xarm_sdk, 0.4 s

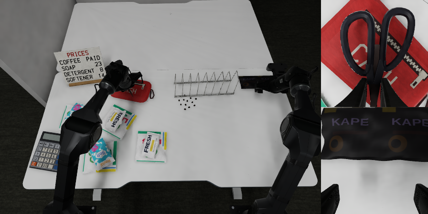R 538 -488 64, 37 2 -93, -1 -100 -2, 83. L 554 165 75, 34 4 -94, 49 -86 14, 16. Camera 14 -7 861, 48 2 -88, 0 -100 -2
right.set_servo_cartesian([538.5, -488.4, 64.3, -178.7, -21.8, -1.1])
right.set_gripper_position(711)
left.set_servo_cartesian([554.0, 165.4, 75.4, 171.6, -18.4, 32.0])
left.set_gripper_position(133)

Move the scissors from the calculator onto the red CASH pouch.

right.set_servo_cartesian([538.6, -488.4, 65.3, -178.7, -21.9, -1.1])
right.set_gripper_position(718)
left.set_servo_cartesian([564.7, 154.1, 60.7, 172.5, -17.3, 31.7])
left.set_gripper_position(0)
